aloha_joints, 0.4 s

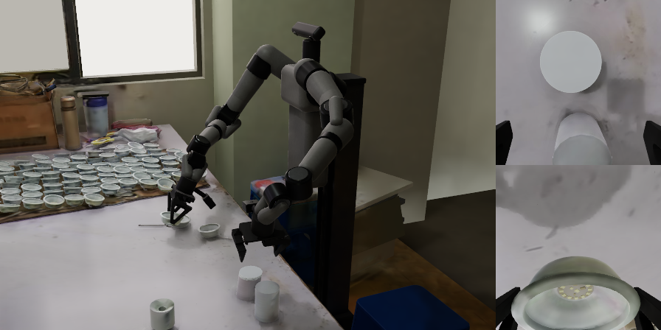R joints -32 7 -55 -87 -87 -21 -70, 505 105 89, 47 6 -88, 11 99 13, 73. L joints -35 71 -35 -53 4 -41 -78, 375 518 144, -3 -30 -95, -100 6 1, 89. Camera 845 1693 849, -33 -88 -34, -94 35 0
[-0.619, 1.241, -0.607, -0.926, 0.065, -0.719, -1.367, 0.99, -0.551, 0.118, -0.954, -1.517, -1.525, -0.368, -1.229, 0.81]

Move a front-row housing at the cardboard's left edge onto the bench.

[-0.619, 1.241, -0.607, -0.926, 0.065, -0.719, -1.367, 0.99, -0.553, -0.041, -1.001, -1.402, -1.576, -0.396, -1.205, 0.76]
